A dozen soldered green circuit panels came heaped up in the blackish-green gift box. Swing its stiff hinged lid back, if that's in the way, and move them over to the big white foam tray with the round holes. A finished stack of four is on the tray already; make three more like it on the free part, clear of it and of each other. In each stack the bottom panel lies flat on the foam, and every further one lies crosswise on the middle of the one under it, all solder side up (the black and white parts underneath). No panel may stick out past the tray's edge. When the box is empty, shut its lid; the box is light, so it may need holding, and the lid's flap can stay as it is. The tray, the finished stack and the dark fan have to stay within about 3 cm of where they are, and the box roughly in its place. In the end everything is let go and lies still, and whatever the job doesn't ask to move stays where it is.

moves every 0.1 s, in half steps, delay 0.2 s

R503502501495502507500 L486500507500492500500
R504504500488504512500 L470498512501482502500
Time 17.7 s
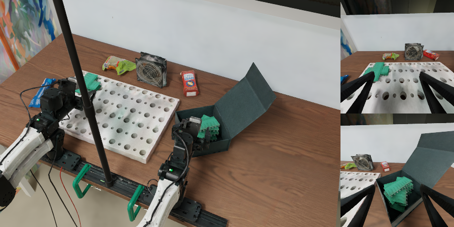C548 R528713426534513593594498466091 L418711477541513590591501459091

R507500501481506520500 L447496519501470502500
R511482504483510524500 L425494525503458501500
R514472506483512526500 L412490524504452503500
R517478507483516526500 L410488521505450502500
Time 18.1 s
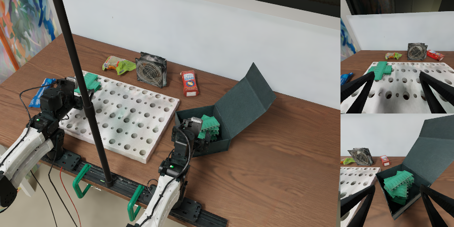C548 R528717426533526591594502466091 L415712478533514593594502466091

R518478509483518524500 L407486514505448502500
R519478511483518524500 L405486510505448502500
R518478514483518524500 L402484503506446504500
R519476516483518524500 L402482498506448504500
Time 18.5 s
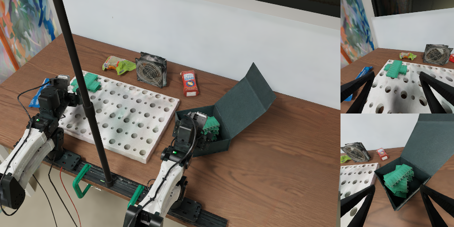C548 R530718427533544583591510459091 L401712481509513599599503490091

R518476520484520523500 L403482491506448504500
R519476522484520521500 L405480486506448504500
R518478524484522521494 L407478478506448504500
R519478526484522521494 L407476473506446504500
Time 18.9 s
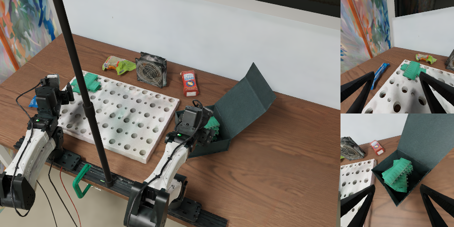C548 R532718428531561573585516450091 L387711481482513598598505517091

R518478529484522519500 L408476466509446505500
R519480531484522519500 L410474461509446505500
R520484533484522519500 L415474457507448505500
R519482535484524517500 L418476453506448504500
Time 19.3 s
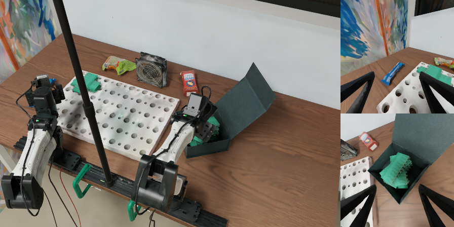C548 R533719431527576559578519440086 L373711478457511590590506542091

R519486535484524517500 L433476457506456504500
R520488537483526515500 L446476462506464504500
R519492540483526515495 L467478474506476504500
R519496540482526513495 L481478484505486502500
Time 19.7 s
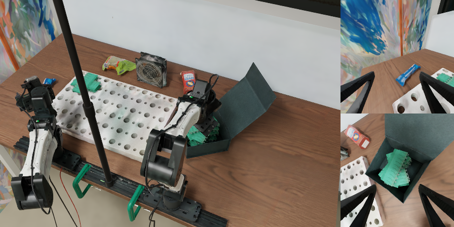C548 R535720435523587544569518429085 L362710472437510577578507563091

R517500541482526513500 L489480490505492502500
R517504541481526511500 L492480493505494502500
R517508541481528511500 L493480495505496502500
R517512541480528510500 L495480494505496502500
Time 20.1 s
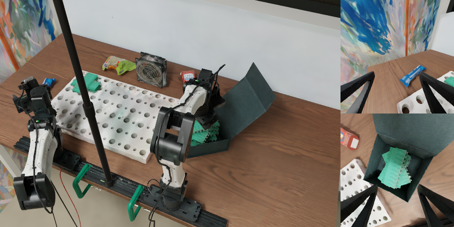C548 R537722440517594528558513420081 L360710470432509573574507567091

R516516539482526509500 L496482495
R515516535485524505500 L496484497
R511514528487520504500 L499490498
R509512523492516502500
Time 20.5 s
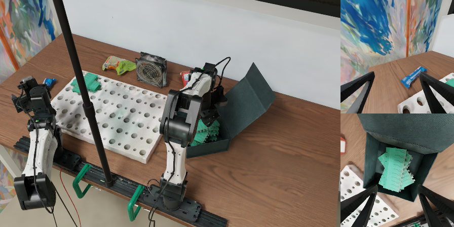C548 R538726445512598513546506412081 L359708470431508572572506569091

R510510520495512498500
R508510516496510497500
R507510514495508498500
R507510514495506498500
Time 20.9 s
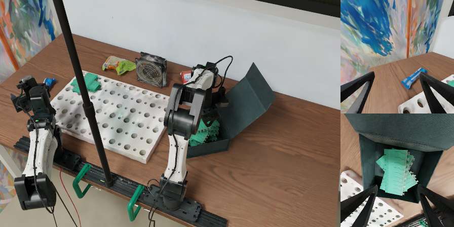C548 R539729447509599507539502408081 L359707469430507572572506569091

R507512514495506498500
R506506513
R505500511
R505496511
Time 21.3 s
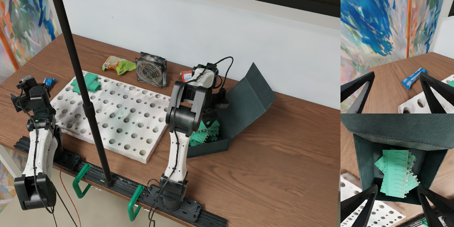C548 R539732448508600503536500407081 L359707469430507571572506569091

R505496511
R504496509
R504496509
R505498506
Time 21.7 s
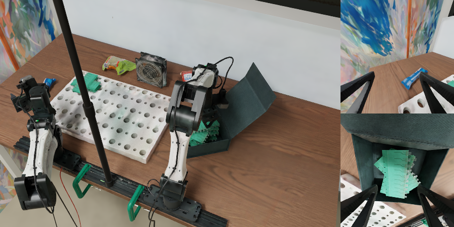C548 R539732448508600503535500406081 L359707469430507571572506569091

R504500503
R503500501
hold
hold
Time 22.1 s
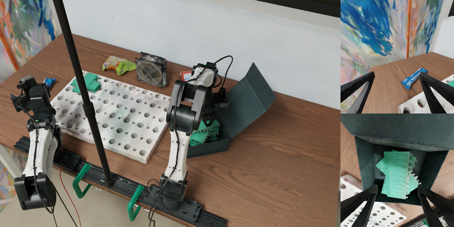C548 R540731449509600503535499406081 L359707469430507571572506569091

hold
hold
R496506502493502499500
R495512504485502496500
R495524504480504494500
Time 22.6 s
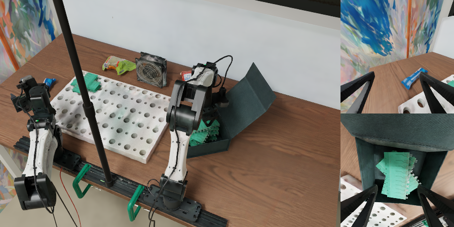C548 R540731449510600502535499406081 L359707469430507571572506569091

R497530504481504493500
R501528502485504492500
R504522498491504495500
R505518497496504495500
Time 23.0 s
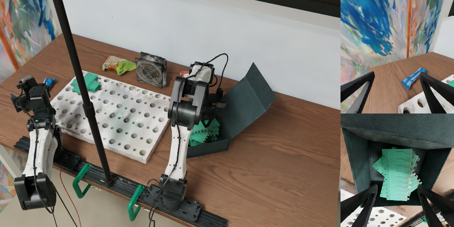C548 R538735450511599491535488407081 L359707469430507571572506569091

R505516497
R503520496
R502524495
R500528491
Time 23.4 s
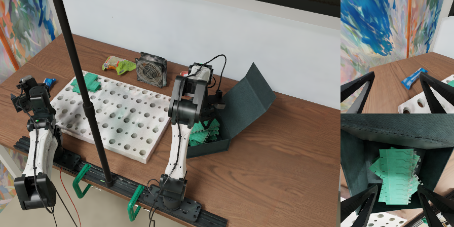C548 R539738450513598488533485407081 L359707469430507571572506569091

R498526486
R497520484
R498516486
R498514487
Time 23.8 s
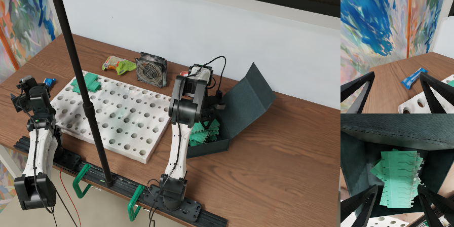C548 R539739451514598489533485407081 L359707469430507571572506569091

R498514487
R498514487
R499512489
R499506494
R501502497
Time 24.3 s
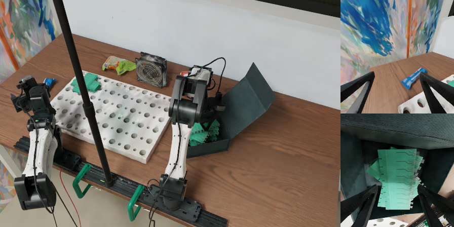C548 R539741450513598488533484407081 L359707469430507571572506569091

hold
hold
R502502499500500500467
R500500500500500500467
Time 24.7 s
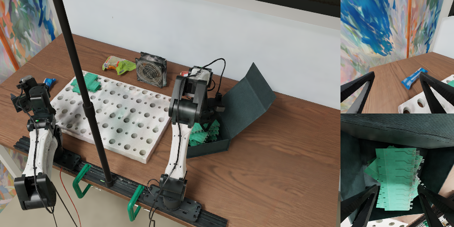C548 R539741449513598487533484407081 L359707469430507571572506569091

R499500498500500500486
R500500500500500500490
R500500500500500500490
R499500498500500500490
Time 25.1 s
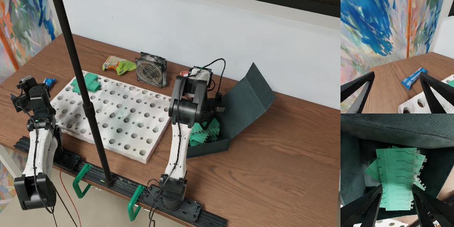C548 R539741449513598487533484407059 L359707469430507571572506569091

R496472500
R493442499
R458422509503494501490
R429408532513490498490
R408426535517484498490
R407444533521484501490
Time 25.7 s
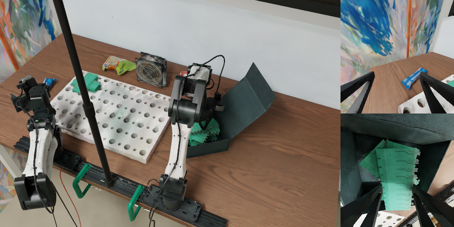C548 R535737447512598481535478409059 L359707469430507571572506569091

R413460526517486503490
R440468518513492505490
R436474515512490506490
R426476513512488507490
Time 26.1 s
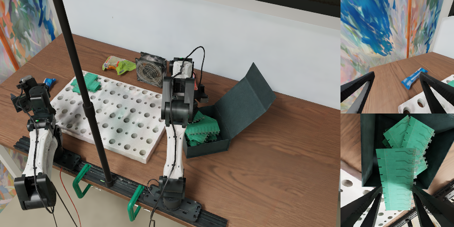C548 R521732451515598486544481412059 L359707469430507571572506569091

R409476515512484507490
R429476510511490508490
R431476509511490508490
R425478509512488507490
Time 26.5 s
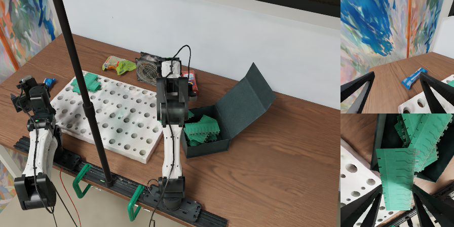C548 R510732452515598488552482416059 L359707469430507571572506569091

R409478513512484507490
R429478510511488508490
R432480510509490509490
R425480516511488508490
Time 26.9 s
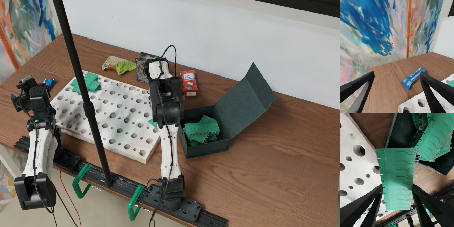C548 R499733452516598491559483421059 L359707469430507571572506569091

R408482520511484508490
R426482518511488508490
R428490517506490508490
R422492517506488508490
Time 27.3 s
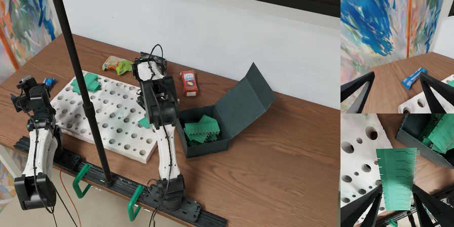C548 R488732453515599494565486426059 L359707469430507571572506569091

R405494519506484508490
R426492513506488508490
R426490513506490508490
R420490514506488508490
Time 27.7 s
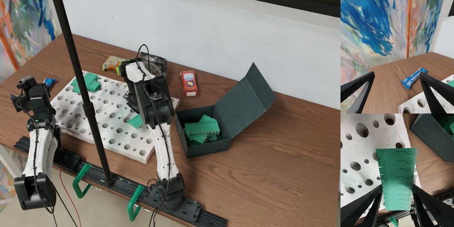C548 R477733454515599497571487431059 L359707469430507571572506569091

R406490516506484508490
R427492510503488507490
R429490510503488507490
R422490509503486507490
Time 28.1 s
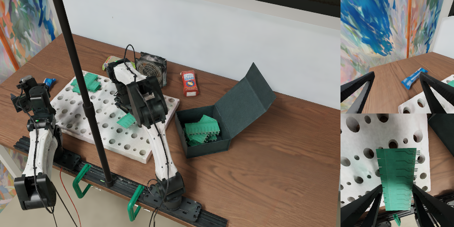C548 R465733456514599501577490436059 L359707469430507571572506569091

R414492510505484506490
R405494506503482505490
R406492507503482505490
R431492509505488506490
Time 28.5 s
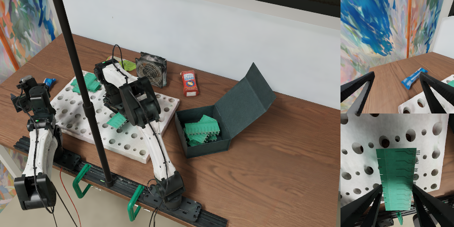C548 R454734457513599503582491443059 L359707469430507571572506569091

R439492507504488505490
R437490508504488505490
R434490510504488505490
R436492506504488505490
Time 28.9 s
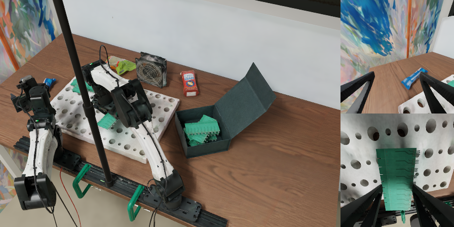C548 R444734457512599504586492449059 L359707469430507571572506569091

R445494506504488503490
R451496508504490503490
R452504510504488503490
R452510510504488503490
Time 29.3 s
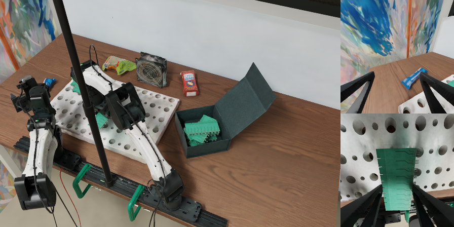C548 R435735458511599506589493454059 L359707469430507571572506569091

R459520511504490503490
R466524512504492503490
R473522513504494503490
R477512513504494503490
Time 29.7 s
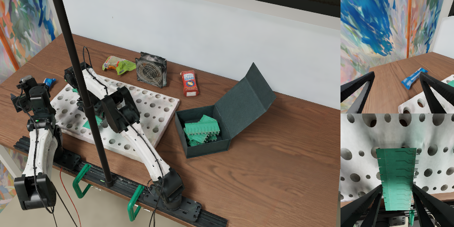C548 R429738459511599506590493457059 L359707469430507571572506569091

R479506512504494505490
R481504511504494505490
R481506511504494505490
R482510509504494503490
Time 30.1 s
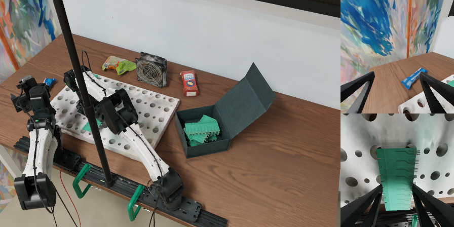C548 R427743460511599505590492457059 L359707469430507571572506569091

R482510509504494503490
R482506509504494503490
R483502510504494505490
R484496508504496505490
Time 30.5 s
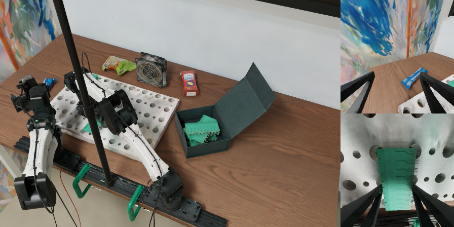C548 R427746461512599505590492458059 L359707469430507571572506569091

R486492507504494503490
R488492503504496503490
R488494503504496503490
R491494500
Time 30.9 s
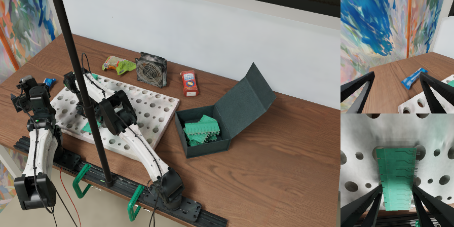C548 R425747462511599506590493458059 L359707469430507571572506569091

R493492499
R493492499
R493494503
R495494504
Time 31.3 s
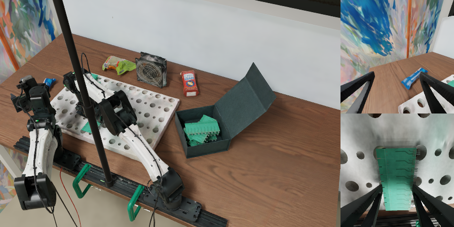C548 R425747462511599507591493458059 L359707469430507571572506569091

R497496504
hold
hold
R502502499500500500533
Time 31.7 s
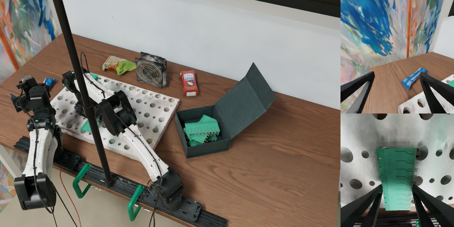C548 R424746462510599508591495459059 L359707469430507571572506569091

R502502499500500500533
R502502499499500498518
R501500497
hold
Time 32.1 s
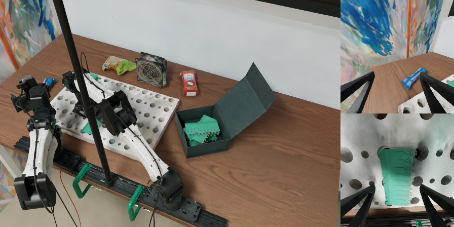C548 R424746462510599508591494459090 L359707469430507571572506569091

hold
R498488501501500502500
R498474501504500503500
R498460501505500506500
R498444501508500507500
R514422498508504507500
